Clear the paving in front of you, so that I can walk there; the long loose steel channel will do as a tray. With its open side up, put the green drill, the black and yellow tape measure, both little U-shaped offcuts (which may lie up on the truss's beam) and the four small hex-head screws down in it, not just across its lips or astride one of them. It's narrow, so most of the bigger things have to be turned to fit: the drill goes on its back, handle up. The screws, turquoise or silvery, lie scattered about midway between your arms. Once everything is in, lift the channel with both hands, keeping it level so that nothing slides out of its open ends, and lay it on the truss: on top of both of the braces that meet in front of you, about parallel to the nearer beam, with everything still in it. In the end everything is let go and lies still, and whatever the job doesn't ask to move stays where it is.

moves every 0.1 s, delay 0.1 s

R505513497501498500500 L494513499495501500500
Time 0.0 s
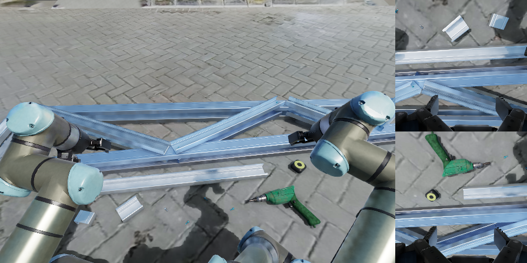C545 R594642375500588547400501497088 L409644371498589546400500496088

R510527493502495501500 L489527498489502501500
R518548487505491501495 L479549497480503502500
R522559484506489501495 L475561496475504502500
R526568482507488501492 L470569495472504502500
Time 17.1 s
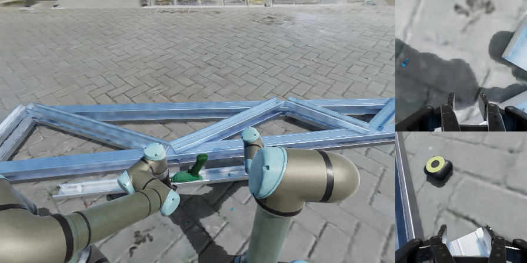C545 R597732412549586511482523404061 L463729370500600500409500541041

R549501502494469487510 L534505468500518500506
R531501501496480491500 L519503482500510500500
R548501501494469487511 L534505468500517500505
R530501502496481491511 L519502483500509499505
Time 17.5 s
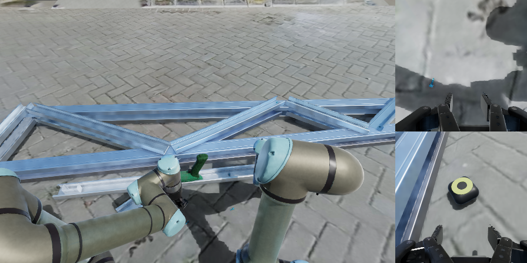C545 R614732413556579526522516404073 L475731359500600500419500559048

R547501502494471487510 L533504469500517499505
R528501502497481492500 L519502483500510499500
R534501500496478491505 L523503478500512500500
R527501501497482492505 L517502484500509500500
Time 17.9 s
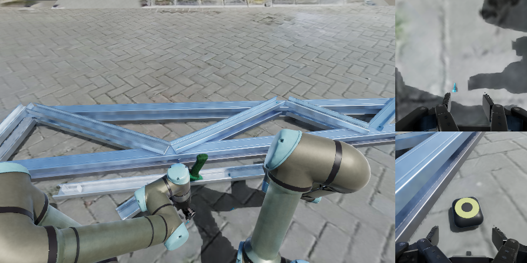C545 R627732415556573539551506414083 L484732350500600500430500572053

R524501500497486493505 L515502486500508500500
R509501500499494497500 L507501495500503500500
hold
hold
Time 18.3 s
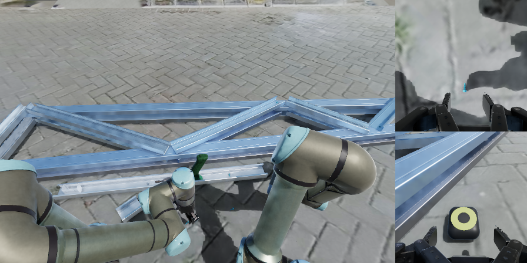C545 R633732415555570545563500422088 L488732347500600500436500576053

hold
hold
R506509505 L500509499
R512518511 L500518499
R519527517 L499527498500500500493
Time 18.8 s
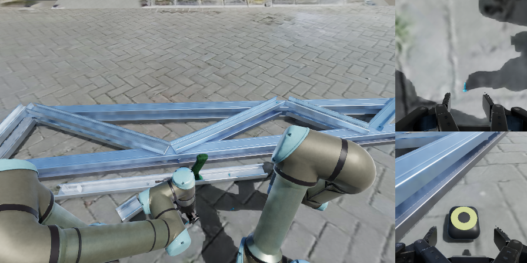C545 R634734416555571545563500423088 L488734347500600500435500576053

R521529518 L499529499500500500493
R519525515 L499526499500500500494
R514518511 L499520499
R507507506500500500460 L499512499500500500460
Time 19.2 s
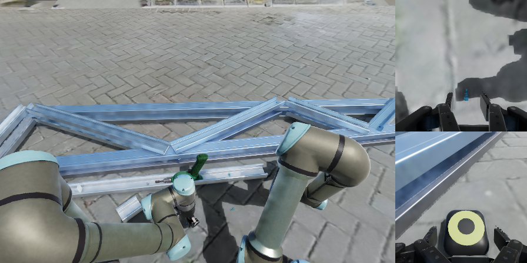C545 R641744422555571545563500423088 L488744346500600500435500576046

R503501503500500500460 L500507499500500500460
R501498500500500500460 L500503500500500500460
R501498500500500500460 L500501500500500500472
R501498500500500500460 L499501500500500500488
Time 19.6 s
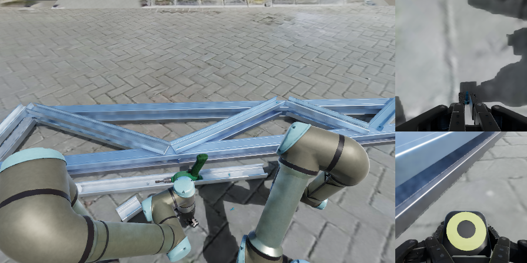C545 R642745422555571545563500423069 L488746346500600500435500576010

R500498501500500500460 L500500500500500500491
R500498501500500500460 L500500500500500500491
R500498501 L500500500500500500491
R500498501 L499500500
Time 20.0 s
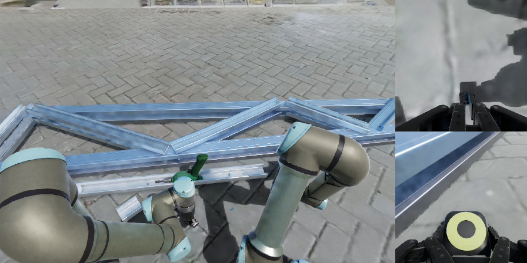C545 R642745422555571544563500423069 L488746346500600500435500576009

R501498501 L499500500
R501498501 L500500500
R501498501 L500500500
R500498501 L500500500
R500498501
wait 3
R500486500 L499488500
R499472500501501501490 L498476501
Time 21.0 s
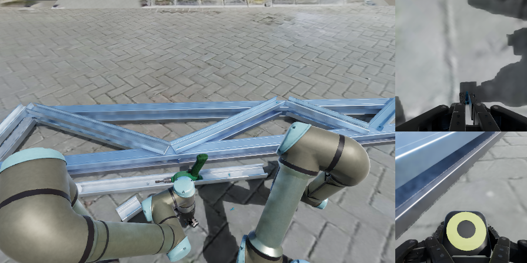C545 R642744423555571544563500423069 L488746346500600500435500576009

R484460498505511512490 L481471516500492500491
R468459496509521522490 L464477529500484500491
R452470494514531532490 L449487541500477500491
R448484494515534535490 L447492542500476500491
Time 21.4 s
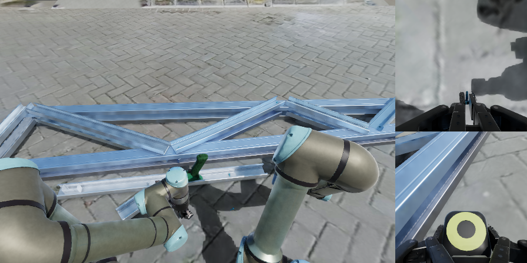C545 R635731422549577541548516414069 L479737353500600500426500567009

R445494494516536538490 L445496544500476500491
R445493494516536538490 L444496544500476500491
R445493494516536538490 L445496544500476500491
R445493495516536538490 L445496543500475500491
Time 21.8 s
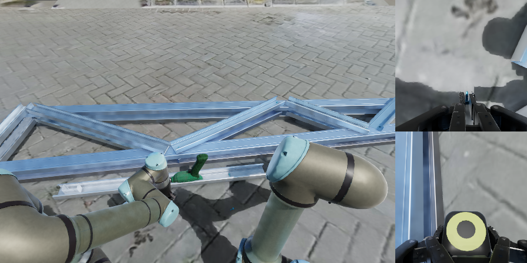C545 R615727419527588540491544411069 L459735369500600500409500542009

R445493495516536538490 L445496543500475500491
R445492495516536538490 L444496543500475500491
R445492495516536538490 L446496542500477500491
R445492495516536539490 L448497541500478500491
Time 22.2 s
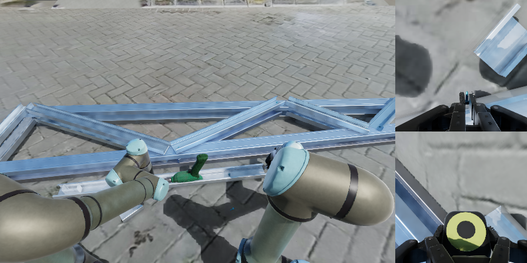C545 R595725417505586551432540438069 L439734385500600500401500511009

R447494495515535538490 L460498532500482500491
R448495495515534537490 L470498524500486500491
R464509496510524525490 L485499511500493500491
R478522497506514515490 L493500505
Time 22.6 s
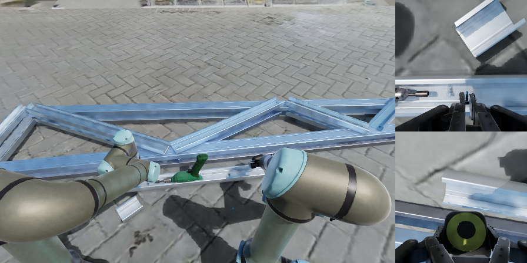C545 R576722416493573567402508481069 L425733396500600501400500490009

R493520499501504505490
R496510499
hold
hold
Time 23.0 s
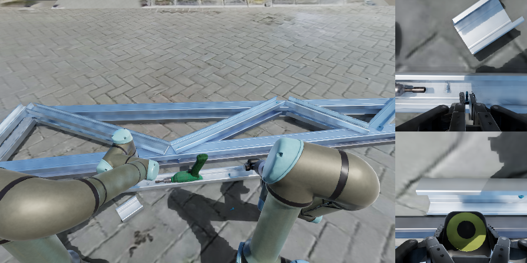C545 R572727415492571570401499489069 L424733396500600500401500489009

hold
R500514499 L500509500
R500527498 L499518500
R500532497 L499526500
R500526498 L499526500
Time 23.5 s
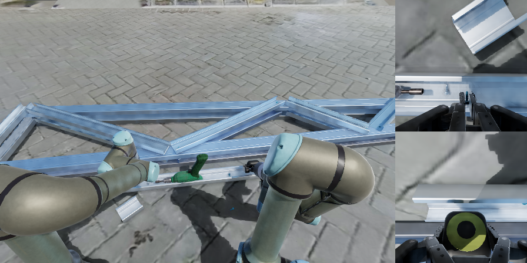C545 R572733415492571570401500489069 L424737396500600501401500489009

R500516499500501500519 L499522500
R500510499500501500519 L499517500
R500502498500500500519 L499510500499501500514
R500499498499500500516 L500506500499501500513
